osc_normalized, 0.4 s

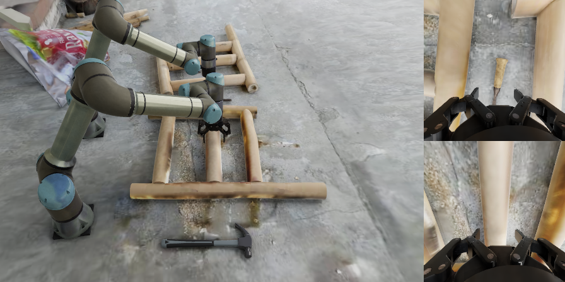R 608 12 79, -4 -25 -97, 99 -15 0, 88. L 645 408 68, 2 -5 -100, 1 100 -5, 88. Camera 445 -1007 1119, 10 70 -71, 99 -15 0

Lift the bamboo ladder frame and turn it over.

[-0.010, -0.032, -0.140, 0.000, 0.000, 0.000, -1.00, 0.040, -0.021, 0.002, -0.067, -0.048, 0.163, -1.00]
